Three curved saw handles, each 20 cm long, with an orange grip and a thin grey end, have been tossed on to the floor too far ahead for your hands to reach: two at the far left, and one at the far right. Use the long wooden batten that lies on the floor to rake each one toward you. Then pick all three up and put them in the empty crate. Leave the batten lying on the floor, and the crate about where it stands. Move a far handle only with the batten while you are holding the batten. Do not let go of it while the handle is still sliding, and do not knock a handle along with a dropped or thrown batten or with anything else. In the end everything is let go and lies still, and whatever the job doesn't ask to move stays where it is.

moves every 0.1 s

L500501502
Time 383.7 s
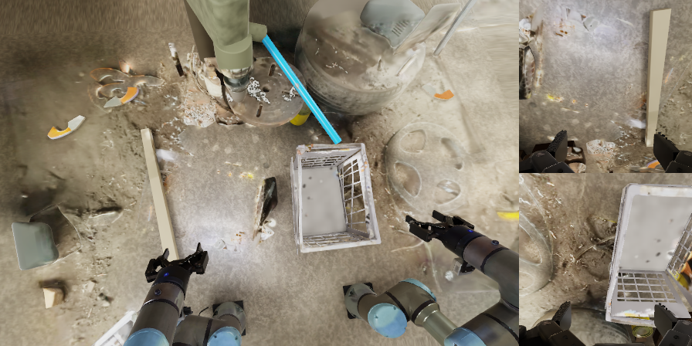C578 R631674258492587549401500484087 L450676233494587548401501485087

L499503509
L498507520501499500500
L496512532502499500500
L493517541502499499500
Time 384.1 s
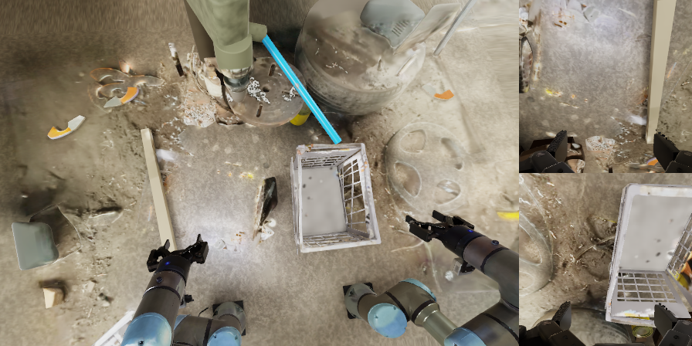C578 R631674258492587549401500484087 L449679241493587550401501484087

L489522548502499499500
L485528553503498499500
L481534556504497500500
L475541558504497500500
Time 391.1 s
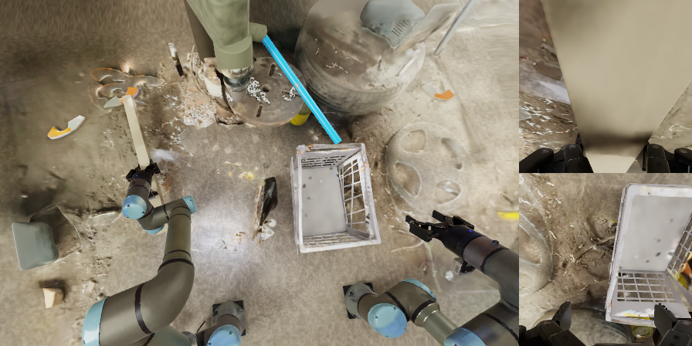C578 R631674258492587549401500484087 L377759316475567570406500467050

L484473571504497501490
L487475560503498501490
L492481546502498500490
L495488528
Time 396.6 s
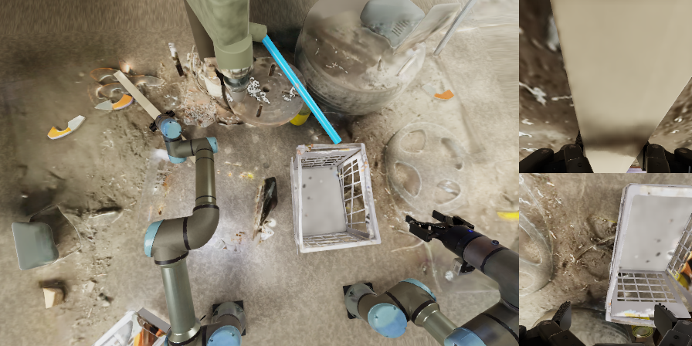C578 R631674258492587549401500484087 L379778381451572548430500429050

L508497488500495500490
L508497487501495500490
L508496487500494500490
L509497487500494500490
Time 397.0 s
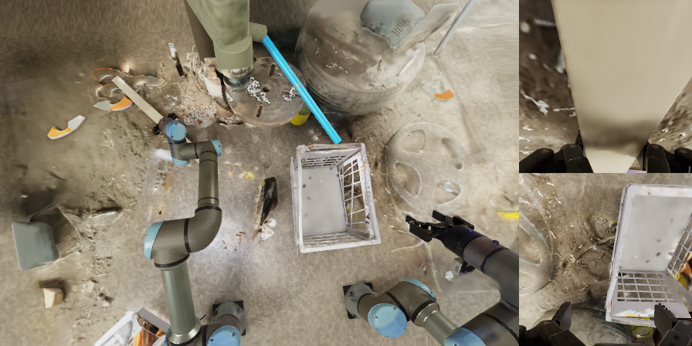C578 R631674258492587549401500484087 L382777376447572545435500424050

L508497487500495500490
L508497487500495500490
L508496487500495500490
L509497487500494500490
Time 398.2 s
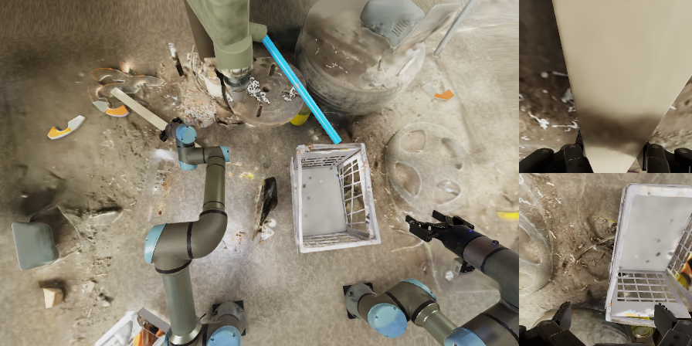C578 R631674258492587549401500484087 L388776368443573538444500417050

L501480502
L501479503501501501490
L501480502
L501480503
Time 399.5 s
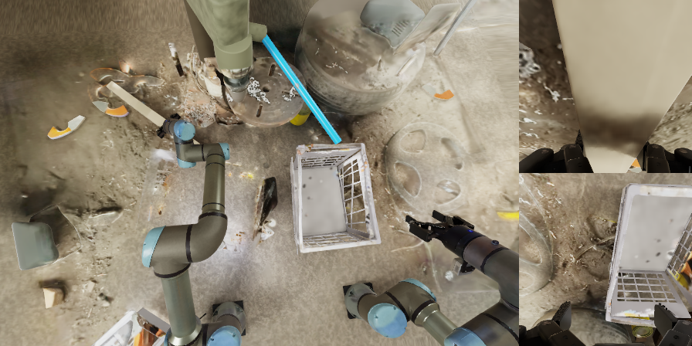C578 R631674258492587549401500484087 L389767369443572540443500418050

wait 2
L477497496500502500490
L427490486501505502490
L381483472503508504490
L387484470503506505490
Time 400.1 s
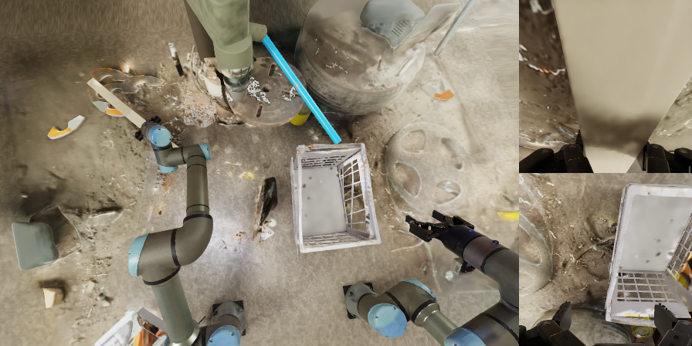C578 R631674258492587549401500484087 L362762362443569545438500422050

L440494482501504502490
L485500496
L501503501
L500502500
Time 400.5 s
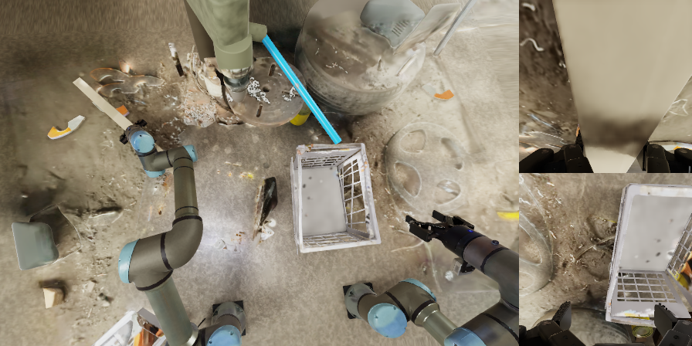C578 R631674258492587549401500484087 L352761359444568546436500423050

L499502500
L499502500
L500502500
L500502499
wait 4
L483504495499502499490
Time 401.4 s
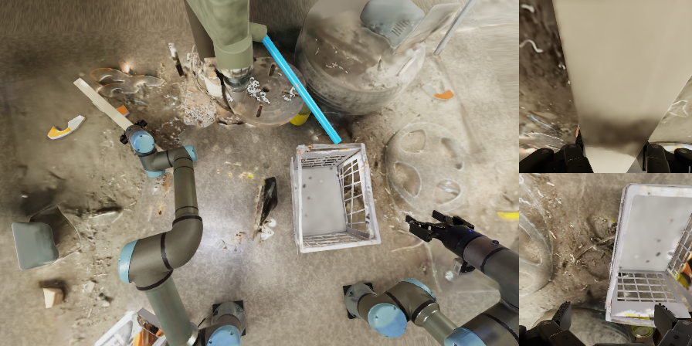C578 R631674258492587549401500484087 L352762359444569547436500423050

L448511481498506498490
L416516466497510496490
L422514465497510497490
L459506481499506498490
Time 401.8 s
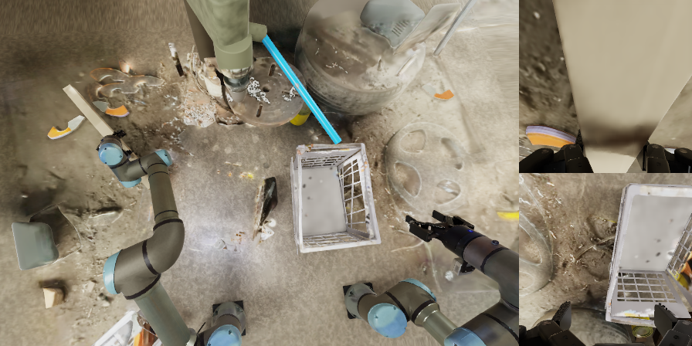C578 R631674258492587549401500484087 L328766349452572550428500430050

L490502496
L501499501
hold
hold
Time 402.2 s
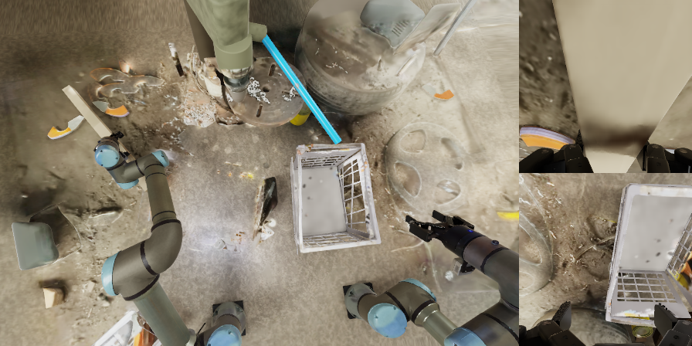C578 R631674258492587549401500484087 L327767348452572550428500431050

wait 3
L501505501
L500511501
L500517500
L500520499
L500518500499500499490
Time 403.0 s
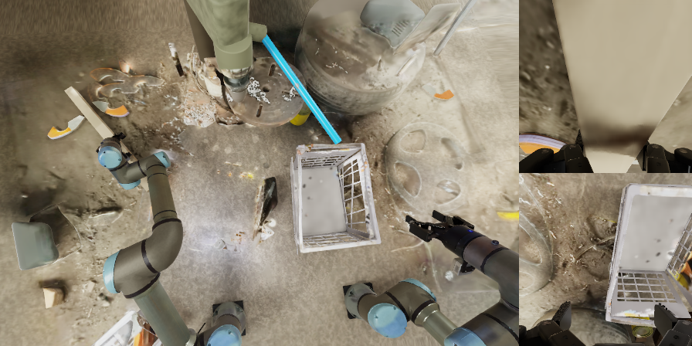C578 R631674258492587549401500484087 L327770348452572551428500431050

L500520499
L500518500
L498511499499503500490
L496506498499506499490
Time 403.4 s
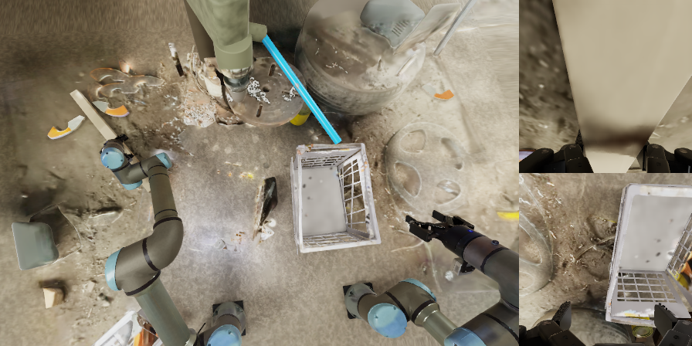C578 R631674258492587549401500484087 L327776348454573551426500433050

L494501497499510499490
L492502497499511500490
L491502498499514500490
L490502500500515500490
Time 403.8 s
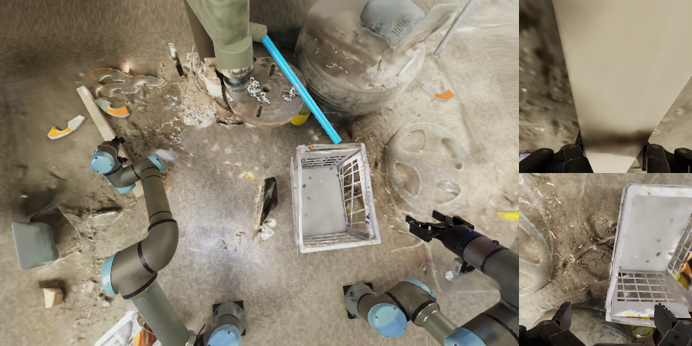C578 R631674258492587549401500484087 L324776348462574556417500445050

L488502501500517500490
L488503501500516500490
L488502501500516500490
L490502501500516500490
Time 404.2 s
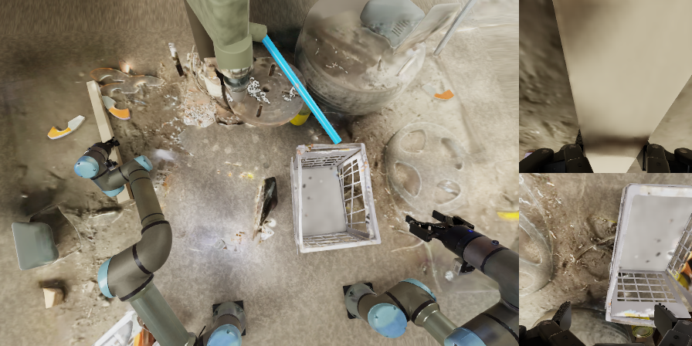C578 R631674258492587549401500484087 L320776348475573563407500463050

L492502502500516500490
L493502501499516500490
L496502499499515500490
L498502497500514500490
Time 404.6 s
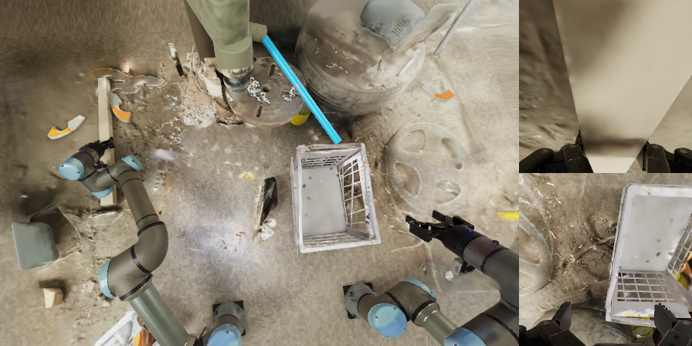C578 R631674258492587549401500484087 L318776349488574567402500482050

L501503495500513500490
L502502494500512500490
L505502492499512500490
L506502491500511499490
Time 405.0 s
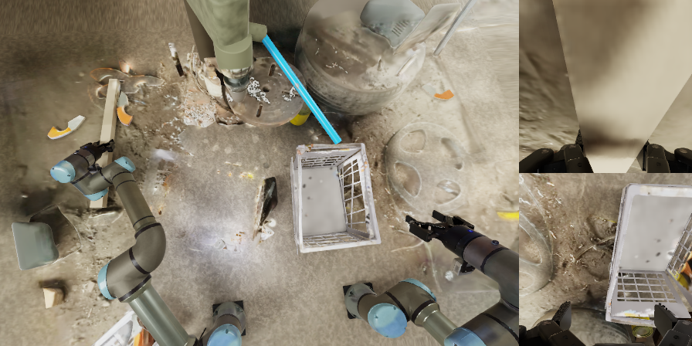C578 R631674258492587549401500484087 L320776346498574568400500497050

L507502490500511499490
L507500489500510500490
L509501488500510500490
L509499488500510500490
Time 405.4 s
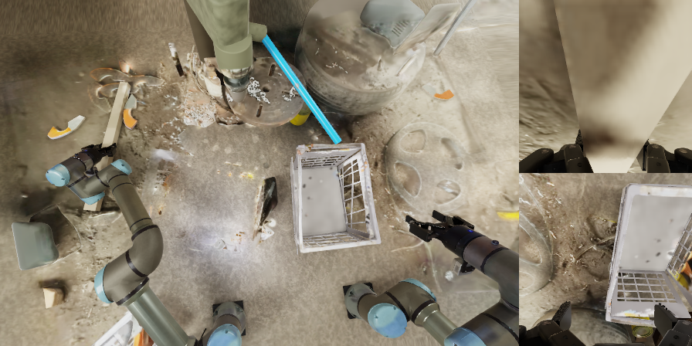C578 R631674258492587549401500484087 L323777343507574567401500510050

L509499488500510500490
L508498487500509500490
L509498487500509500490
L509498487500509500490
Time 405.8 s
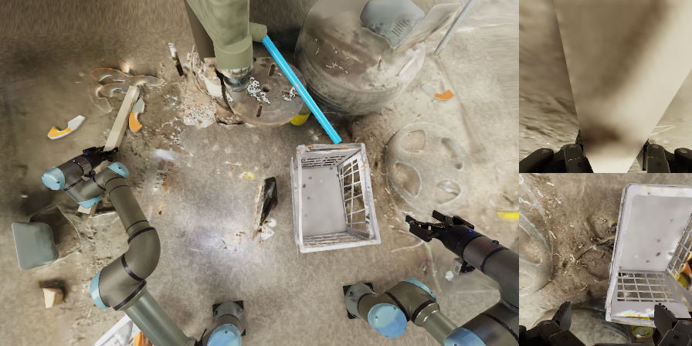C578 R631674258492587549401500484087 L326777338515574566402500522050

L510499487500509500490
L509499487500508500490
L509499487500507500490
L509498487500507500490
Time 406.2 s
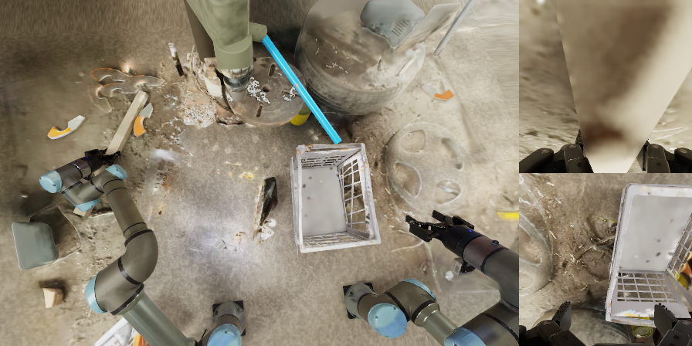C578 R631674258492587549401500484087 L329777334521574564405500531050

L510499487500507500490
L510498487500506500490
L510499487500505500490
L510498487500505499490
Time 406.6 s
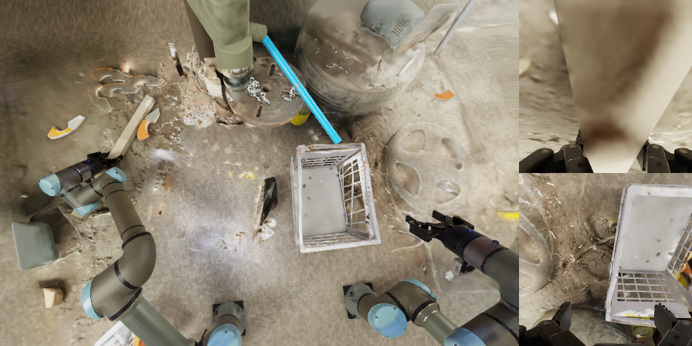C578 R631674258492587549401500484087 L333777329526574562408500539050

L510498488500505499490
L510499488500504500490
L510499488500503500490
L510499488500503500490
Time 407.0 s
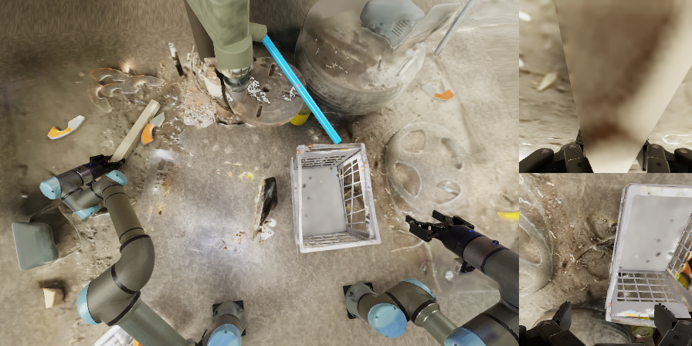C578 R631674258492587549401500484087 L337777325529574561410500543050

L510498488500503500490
L510499487500503500490
L510498487
L510499488500502500490
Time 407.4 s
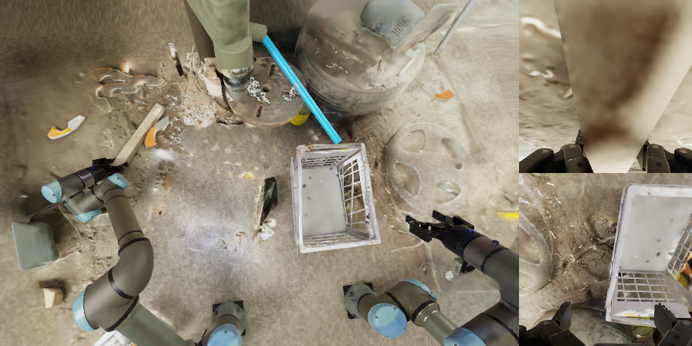C578 R631674258492587549401500484087 L341777321531574559411500546050

L510499488500502500490
L510499488500503500490
L511498488
L510498488501502500490
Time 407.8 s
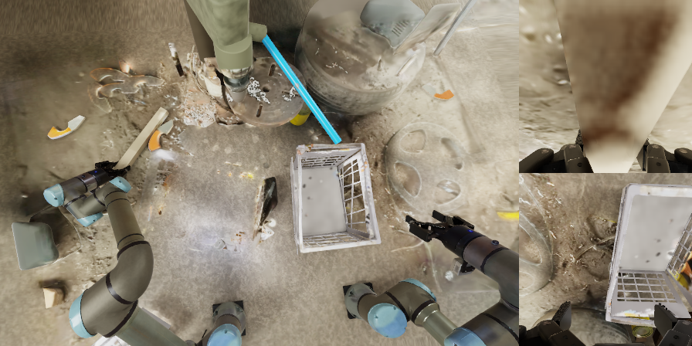C578 R631674258492587549401500484087 L345777317533574559412500548050

L510499488501502500490
L510499487500503500490
L510499487
L510499487500502499490
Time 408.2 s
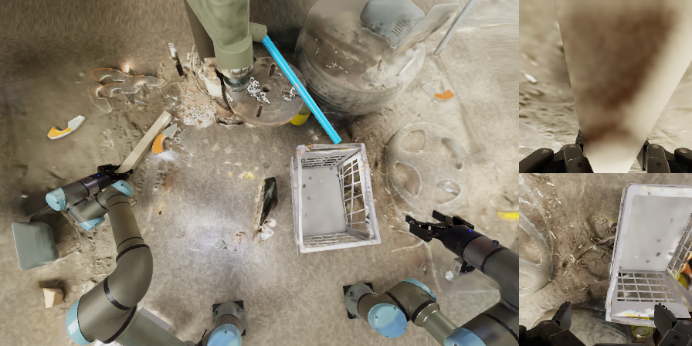C578 R631674258492587549401500484087 L348777312534574558414500551050

L510500488500502499490
L510499488500503500490
L510499487500503500490
L510499487500503500490
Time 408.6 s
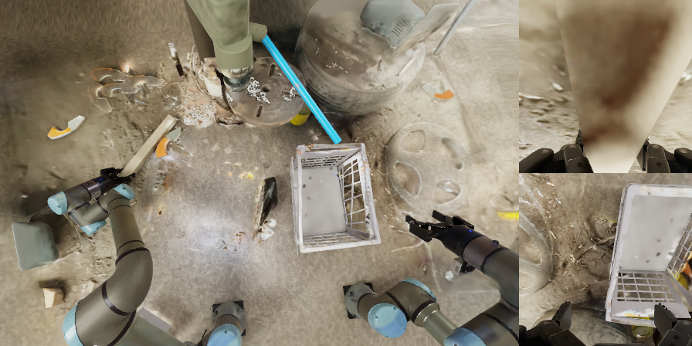C578 R631674258492587549401500484087 L352777308536574557416500554050

L510499488500503500490
L510499488500503500490
L510500487500504500490
L510499487500504499490
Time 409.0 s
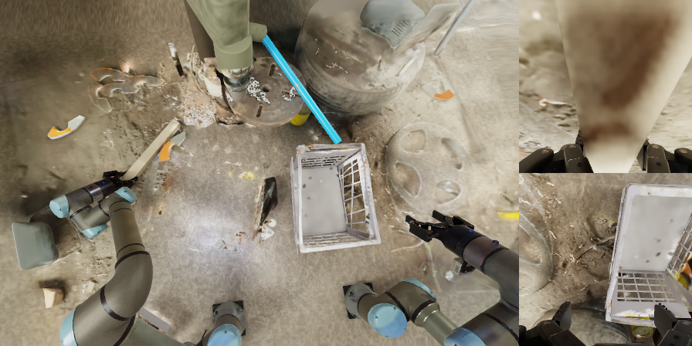C578 R631674258492587549401500484087 L356777304538574555418500557050

L510499487500504500490
L511499488500504500490
L511500488500505500490
L511499489500506499490
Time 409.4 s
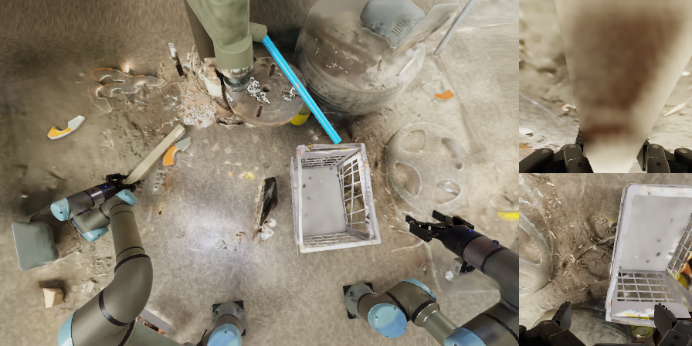C578 R631674258492587549401500484087 L360777300541574553421500562050

L512499489500506499490
L512499488500505500490
L512500488500505500490
L511500490500505500490
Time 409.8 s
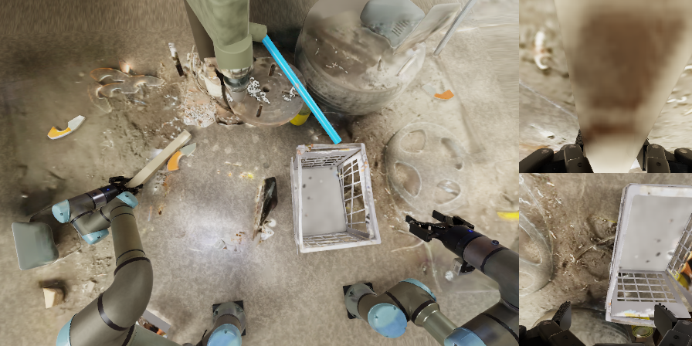C578 R631674258492587549401500484087 L364777295545574550426500567050

L510500492500505500490
L510500493500505500490
L505499497500502500490
L501498500500499500490
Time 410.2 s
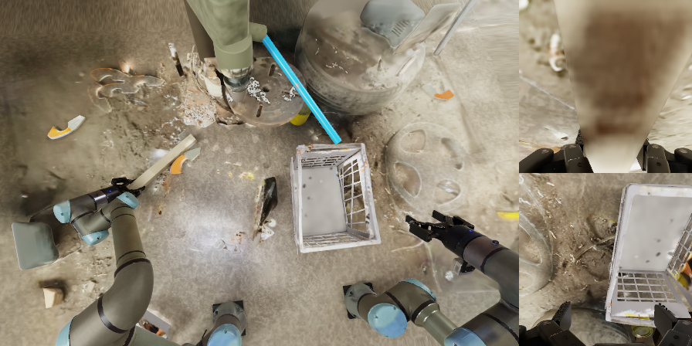C578 R631674258492587549401500484087 L366777294547574548429500570050

L498491502
L499487501
L499483502500499499490
L499482502
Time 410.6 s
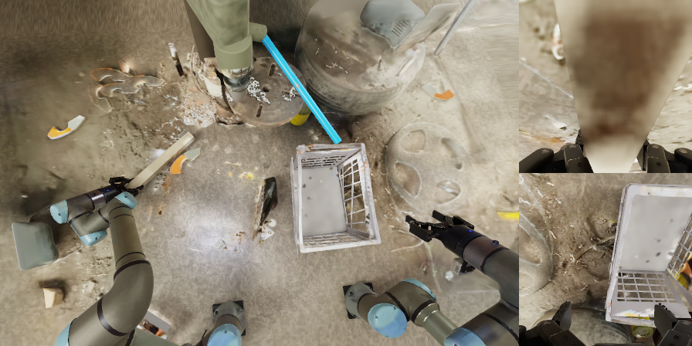C578 R631674258492587549401500484087 L365773294546574549427500569050

L499482502
L498482502
L498488502
L499493501
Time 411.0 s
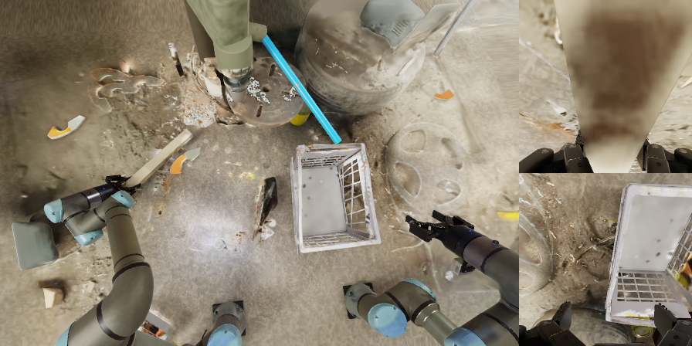C578 R631674258492587549401500484087 L365768295546574549427500568050

L500498500
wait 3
L498497502500498500490
L492492508499495502490
L484485517498491504490
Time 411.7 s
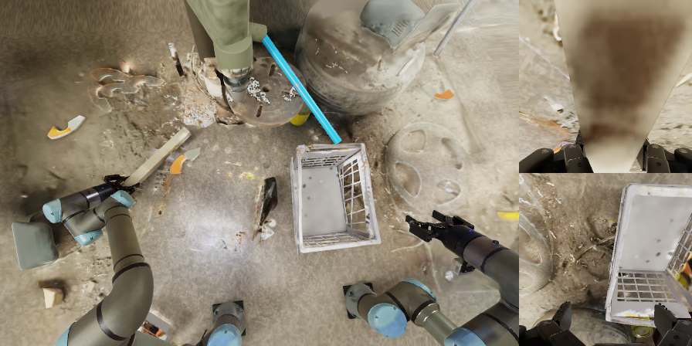C578 R631674258492587549401500484087 L363766296543575550424500565050

L477476527498487507490
L472467535499483508490
L468459540500479508490
L466451542501477508490
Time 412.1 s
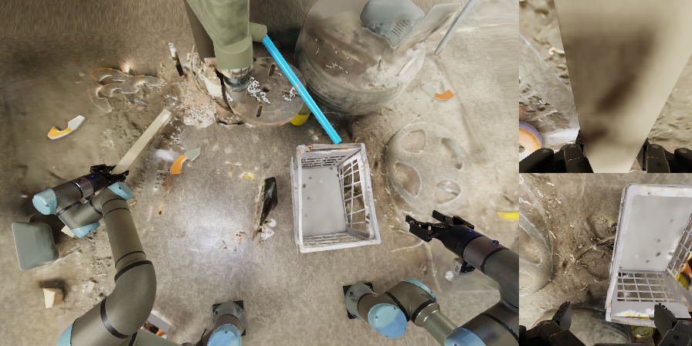C578 R631674258492587549401500484087 L354756307527579555414494550050

L467446542504475507490
L469442539506475506490
L473443535508477504490
L478447529508480503490
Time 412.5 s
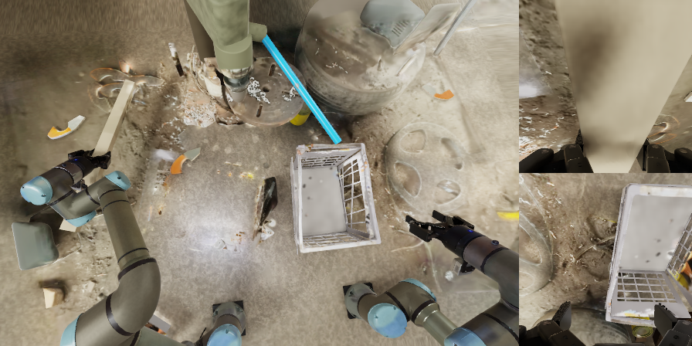C578 R631674258492587549401500484087 L342736321502576564403485521050

L484457522507485502490
L490472514505490501490
L496486507502496500490
L499496502
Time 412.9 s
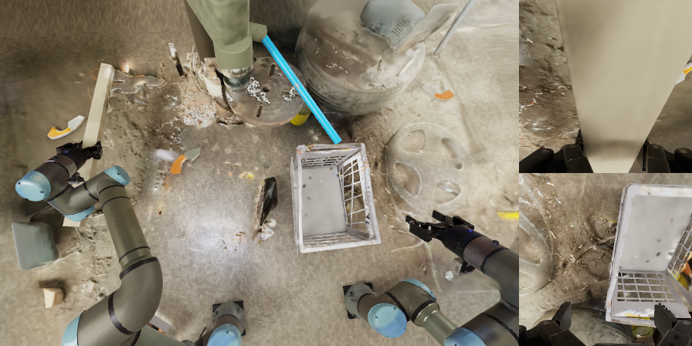C578 R631674258492587549401500484087 L338724327491572569402483505050

hold
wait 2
L496504500500498500490
L485515497499491499490
L470530492498483496490
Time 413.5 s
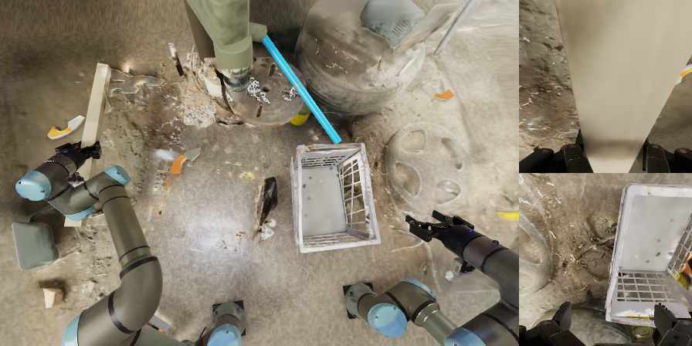C578 R631674258492587549401500484087 L335726327488572568401484500050

L456546484497474494490
L446555478498469493490
L440558473499464493490
L439562468500462493490
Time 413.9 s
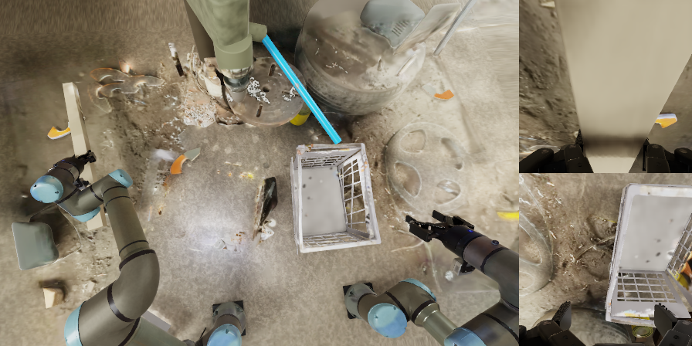C578 R631674258492587549401500484087 L316745318469575558408492461050

L442558465502462494490
L448551465503465496490
L456544467504469497490
L466535473503476498490
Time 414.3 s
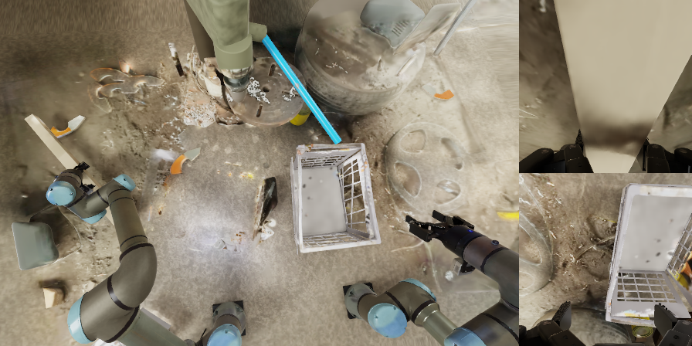C578 R631674258492587549401500484087 L298762306451576543432499426050

L479522482503485499490
L491511491501493500490
L498505497
L500504499
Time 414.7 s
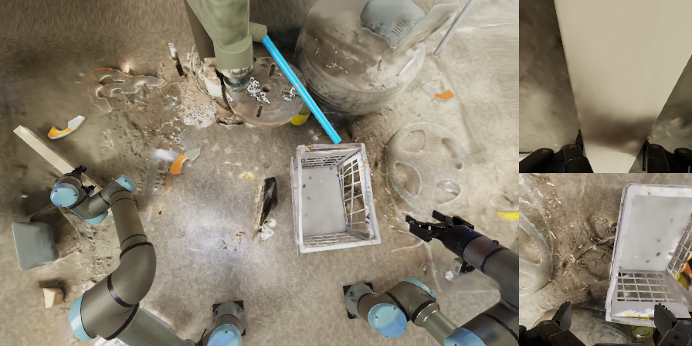C578 R631674258492587549401500484087 L294766303447575540440500420050

L501504500
L501503500
L500503500
L500503500
L500502500
hold
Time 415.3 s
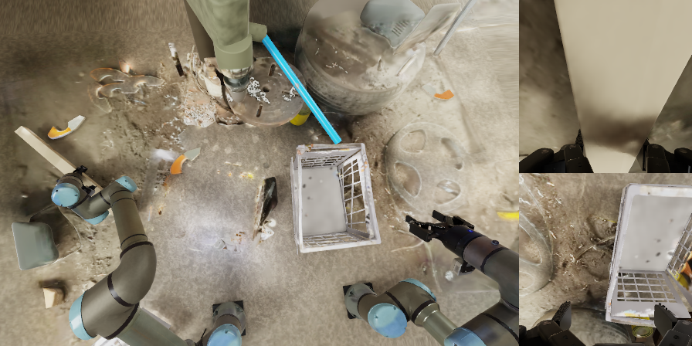C578 R631674258492587549401500484087 L294767303447575539440500420050

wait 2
L500505500
L500511500
L500517500
L500518499
L500518499
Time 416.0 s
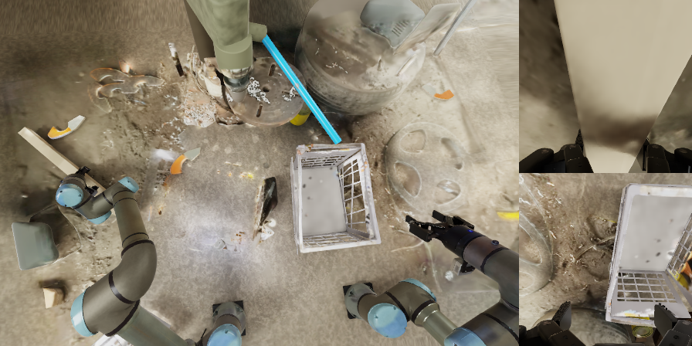C578 R631674258492587549401500484087 L294772303447575540440500420050

L500518499
L500518499
L499511503499502499490
L497505506499504499490
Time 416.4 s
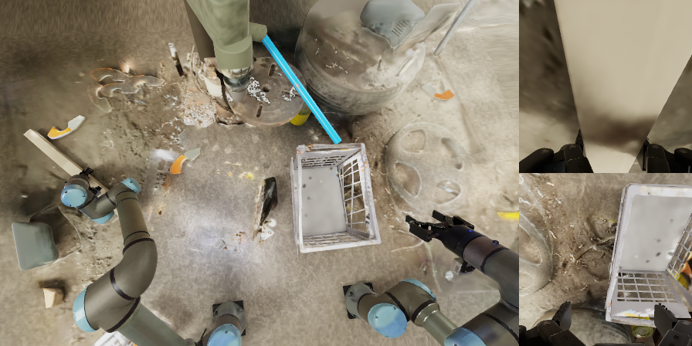C578 R631674258492587549401500484087 L294777304448575540439500421050

L495500510499507499490
L494501510500507499490
L493500512500508500490
L493501513500508500490
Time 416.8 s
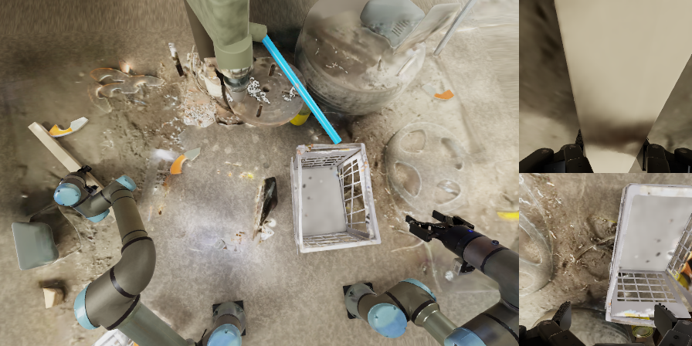C578 R631674258492587549401500484087 L292776308452576544432500427050

L493501514500508500490
L493501514500508500490
L494501514500508500490
L494501514500508500490
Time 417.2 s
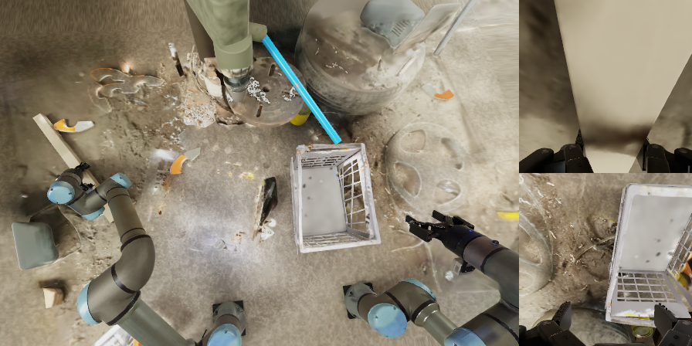C578 R631674258492587549401500484087 L290776313457576549425500434050

L495501514500508499490
L495501515500508500490
L497501515500508500490
L498501515500508500490
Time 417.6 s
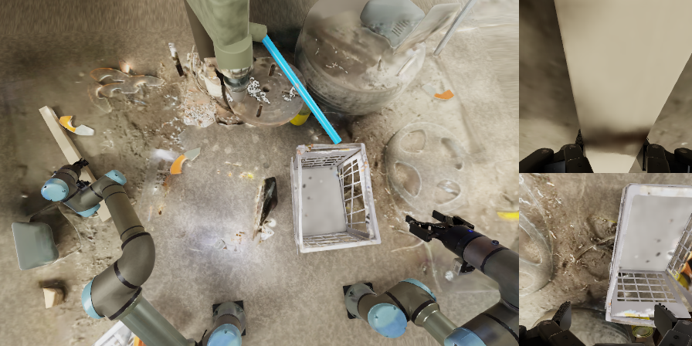C578 R631674258492587549401500484087 L288777319462576553419500442050

L500501515500508500490
L501501515500508500490
L503501514500509500490
L505500514500509500490
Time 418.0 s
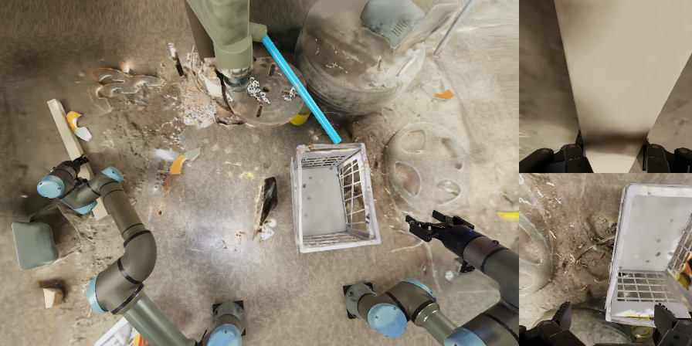C578 R631674258492587549401500484087 L289777324468576557413500451050

L507500513500509500490
L509501513500508500490
L512501512500509499490
L513501512500508500490
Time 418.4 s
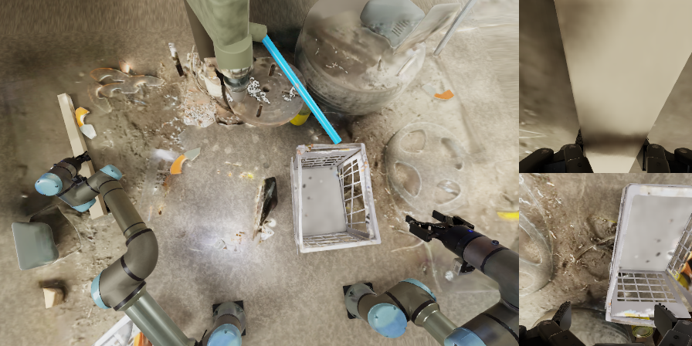C578 R631674258492587549401500484087 L292777329474576560408500460050

L514500510500509500490
L514501509499508500490
L515501508499509500490
L515501507500509500490
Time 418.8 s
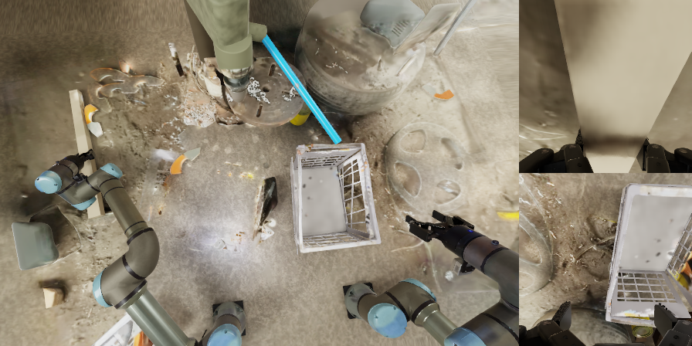C578 R631674258492587549401500484087 L297777332480576562405500470050

L516501505500509500490
L516500504500509499490
L515498502500509500490
L515497502501509500490
